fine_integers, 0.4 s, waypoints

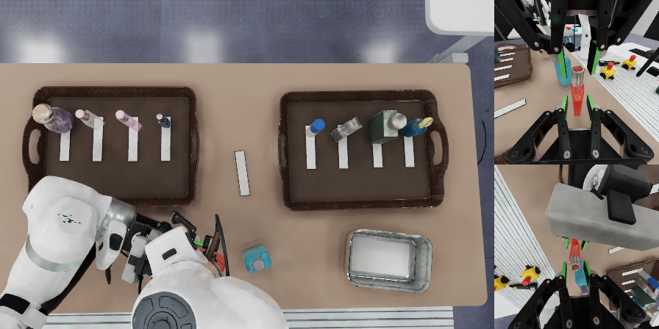R 334 74 138, 0 1 -100, 97 -26 0, 42. L 345 97 64, -37 -84 -39, -91 41 -1, 46. Camera 465 13 854, 10 -3 -99, 0 -100 3
33439,7402,13782,-24889,-19040,-74,4248,34479,9741,6391,11116,-17265,7422,4630

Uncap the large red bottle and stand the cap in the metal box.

33413,7506,13039,-24884,-19043,-138,4264,33703,8015,5185,11205,-17297,7429,4229
